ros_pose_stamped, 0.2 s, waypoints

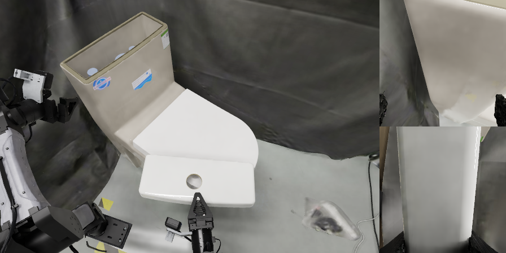R 154 12 469, 92 38 1, -2 3 100, 38. L 278 475 607, 85 -2 -53, -1 -100 2, 94. Camera -6 0 1156, 48 13 -86, 30 -95 2
right_pose: {position: {x: 0.1543, y: 0.0121, z: 0.4691}, orientation: {x: 0.382, y: 0.593, z: 0.583, w: 0.403}}
right_gripper: {position: 0.0384}
left_pose: {position: {x: 0.2777, y: 0.4745, z: 0.6069}, orientation: {x: 0.875, y: -0.001, z: 0.483, w: 0.010}}
left_gripper: {position: 0.0940}

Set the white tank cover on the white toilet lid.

right_pose: {position: {x: 0.1658, y: -0.0023, z: 0.4564}, orientation: {x: 0.388, y: 0.599, z: 0.545, w: 0.440}}
right_gripper: {position: 0.0000}
left_pose: {position: {x: 0.2777, y: 0.4744, z: 0.6070}, orientation: {x: 0.875, y: -0.001, z: 0.483, w: 0.010}}
